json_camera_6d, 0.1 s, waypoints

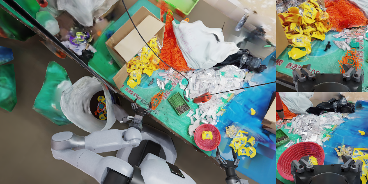R 525 340 1094, 10 -73 68, 99 16 2, 90. L 39 52 1189, 24 -66 71, 95 30 -4, 89. Camera 1256, 0 -10 -99
{"right": {"position": [0.525, 0.340, 1.094], "rotation": [0.121, -0.669, -0.733, 0.987, 0.159, 0.018], "gripper": 0.090}, "left": {"position": [0.039, 0.052, 1.189], "rotation": [0.187, -0.690, -0.700, 0.953, 0.301, -0.043], "gripper": 0.089}}

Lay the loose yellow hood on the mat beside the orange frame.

{"right": {"position": [0.525, 0.340, 1.094], "rotation": [0.121, -0.669, -0.733, 0.987, 0.159, 0.018], "gripper": 0.090}, "left": {"position": [-0.025, 0.015, 1.199], "rotation": [0.082, -0.704, -0.706, 0.991, 0.132, -0.017], "gripper": 0.090}}
